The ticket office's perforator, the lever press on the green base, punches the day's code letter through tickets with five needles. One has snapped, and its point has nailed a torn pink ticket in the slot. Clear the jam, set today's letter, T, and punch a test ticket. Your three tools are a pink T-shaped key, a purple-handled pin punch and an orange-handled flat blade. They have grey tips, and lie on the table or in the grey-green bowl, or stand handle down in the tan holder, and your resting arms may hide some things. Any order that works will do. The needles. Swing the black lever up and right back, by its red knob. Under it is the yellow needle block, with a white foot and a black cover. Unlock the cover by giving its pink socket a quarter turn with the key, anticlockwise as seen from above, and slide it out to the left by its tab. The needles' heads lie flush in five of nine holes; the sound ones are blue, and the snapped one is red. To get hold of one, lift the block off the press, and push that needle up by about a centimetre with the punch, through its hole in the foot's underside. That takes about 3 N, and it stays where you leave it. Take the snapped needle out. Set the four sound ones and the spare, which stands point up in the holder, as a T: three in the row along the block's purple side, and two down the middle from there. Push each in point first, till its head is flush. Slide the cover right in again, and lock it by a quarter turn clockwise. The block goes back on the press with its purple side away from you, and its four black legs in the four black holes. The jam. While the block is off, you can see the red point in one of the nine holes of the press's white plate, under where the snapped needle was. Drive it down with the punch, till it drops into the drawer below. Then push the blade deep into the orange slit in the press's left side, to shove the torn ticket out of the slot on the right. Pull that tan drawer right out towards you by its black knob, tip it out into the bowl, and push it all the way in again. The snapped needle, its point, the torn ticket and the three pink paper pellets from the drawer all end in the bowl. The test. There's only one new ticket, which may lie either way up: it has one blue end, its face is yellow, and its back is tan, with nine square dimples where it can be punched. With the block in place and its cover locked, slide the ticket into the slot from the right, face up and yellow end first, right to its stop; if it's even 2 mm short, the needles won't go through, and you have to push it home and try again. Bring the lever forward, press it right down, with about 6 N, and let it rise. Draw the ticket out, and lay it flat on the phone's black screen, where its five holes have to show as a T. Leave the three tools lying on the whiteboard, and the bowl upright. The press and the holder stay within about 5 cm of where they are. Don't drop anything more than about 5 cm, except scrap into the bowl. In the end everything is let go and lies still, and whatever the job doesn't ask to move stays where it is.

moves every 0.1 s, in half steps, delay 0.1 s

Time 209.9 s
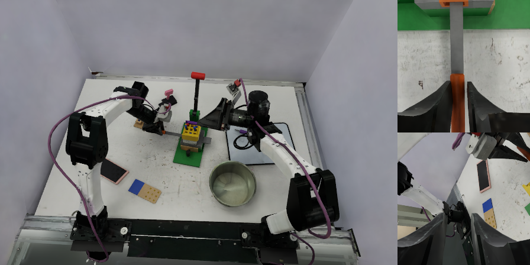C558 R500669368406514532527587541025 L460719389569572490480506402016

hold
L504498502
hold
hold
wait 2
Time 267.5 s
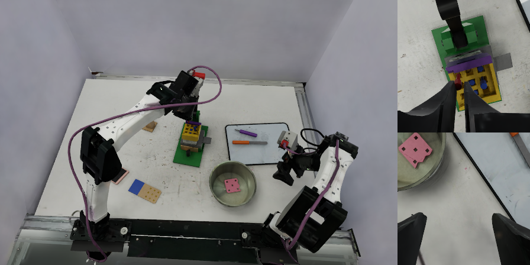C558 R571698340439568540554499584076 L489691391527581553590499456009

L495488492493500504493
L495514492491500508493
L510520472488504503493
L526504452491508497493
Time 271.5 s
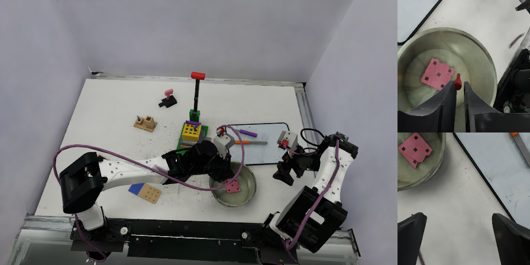C558 R571698340439568540554499584076 L529699334581551530553459426010

L507530486494502502521
L507528488
L504522492
L502510496
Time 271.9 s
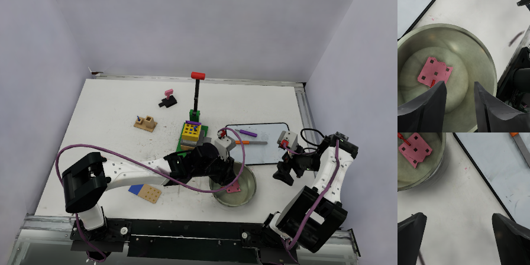C558 R571698340439568540554499584076 L530703332580552529553458426031

hold
L500494500
L500496500
hold
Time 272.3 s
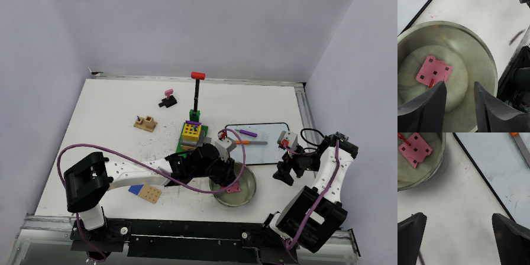C558 R571698340439568540554499584076 L530703332581552528553458427031

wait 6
R482484512499506498500 L472496516504496499500
R463468524499514498500 L445494529508492502500
R463466524499514498500 L443492530508492502500
R459456532501520497500 L436472545513490498500
R462454537499526498500 L432462557517488496500
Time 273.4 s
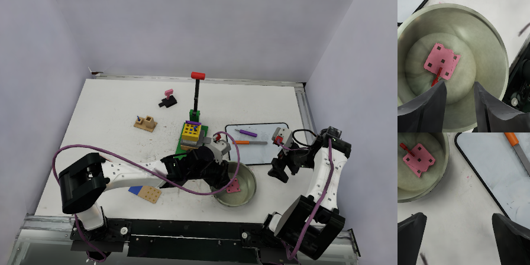C558 R565694342439568541556501583076 L524706333579554530555459428031

R455446549498530497500 L415470560516486499500
R468450545499526496500 L431476552514490500500
R469452551501532494500 L433476551514490500500
R467460555501536494500 L430478551516490502500
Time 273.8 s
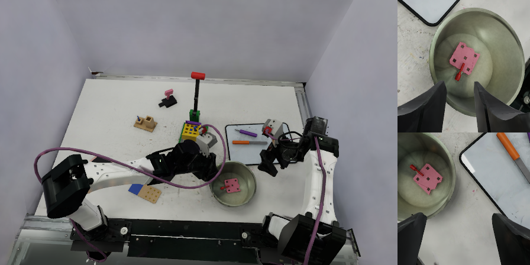C558 R557689345442570543563504578076 L513703340577552537560462429031

R452460562503538493500 L414484554516488502500
R464460557508532495500 L430482546514490500500
R466462565510538493500 L430480546516492502500
R463468572511542495500 L430482546516492502500
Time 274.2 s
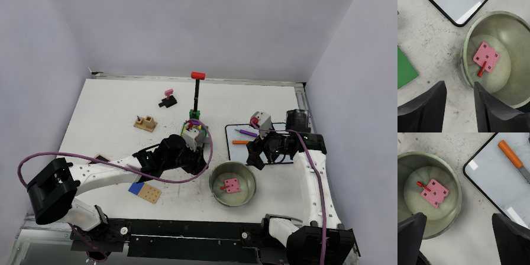C558 R548688349448573545570506571076 L503702346574551544564466432031

R449470579511542495500 L417486552515490505500
R459470572512536497500 L430486543514492503500
R462474577512540497500 L431484541514492503500
R460476581515542497500 L427488538512494504500
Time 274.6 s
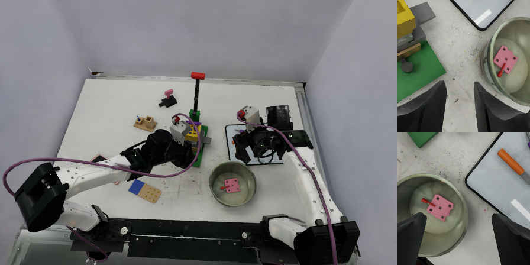C558 R540688354456576547578506563076 L493701352571549551568470434031

R443478585517542496500 L413492545513492506500
R452476577518536498500 L428490540512492504500
R455472580519538500460 L430494536512494507495
R451470582520542501460 L429498534512494507495
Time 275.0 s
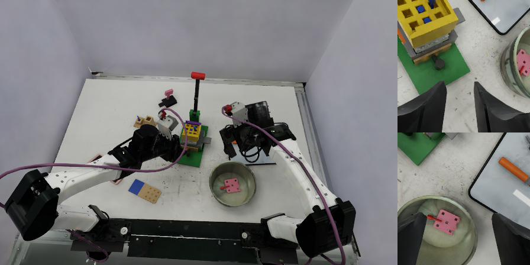C558 R531691359464579550584505553066 L482699359568547557572473436030

R437470587520542501460 L416498543512492507500
R444470575520534501485 L428498536511492505500
R447472576520536501489 L433498537513494506500
R446470578521540503500 L435502540513494506500
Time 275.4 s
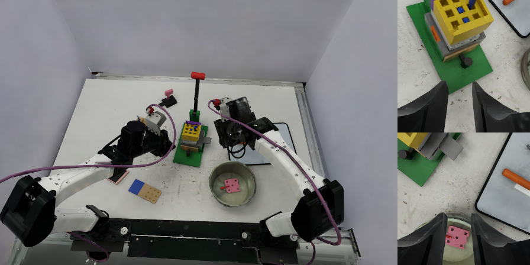C558 R523693365472580553590503543024 L471700365563546562577477440027

R431470584521542503500 L423506551516490506500
R443472573519534504500 L437498546515492505500
R445474572519536504500 L444502549518492505500
R445474572519538504500 L444506553518492505500
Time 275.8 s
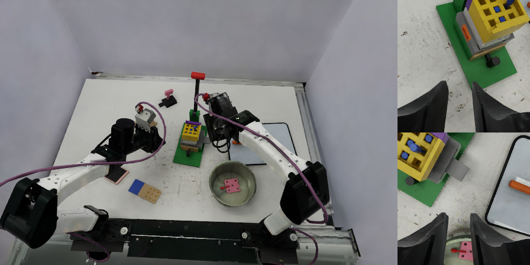C558 R514694371479581556594502533023 L462701370558545568581480444027

R431472577518540502500 L434516563520488506500
R442478562516534502500 L444520553516490506500
R458482552514532500500 L447520554516490506500
R469482544513532498500 L446516560518490505500
